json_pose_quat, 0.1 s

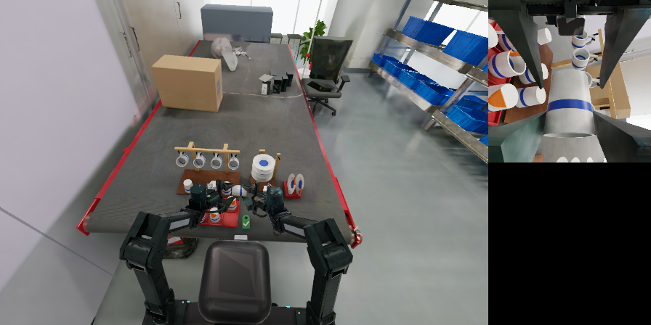R 449 19 199, 63 73 -25, 36 1 93, 50. L 441 63 203, 64 -73 -23, -34 -1 -94, 69. Camera -72 11 930, 69 1 -72, 6 -100 3
{"right": {"position": [0.449, 0.019, 0.199], "rotation": [0.135, 0.372, 0.696, 0.599], "gripper": 0.050}, "left": {"position": [0.441, 0.063, 0.203], "rotation": [0.141, -0.373, 0.691, -0.604], "gripper": 0.069}}

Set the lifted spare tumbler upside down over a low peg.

{"right": {"rotation": [0.136, 0.372, 0.696, 0.599], "gripper": 0.034}, "left": {"position": [0.447, 0.058, 0.198], "rotation": [0.143, -0.378, 0.690, -0.601], "gripper": 0.070}}
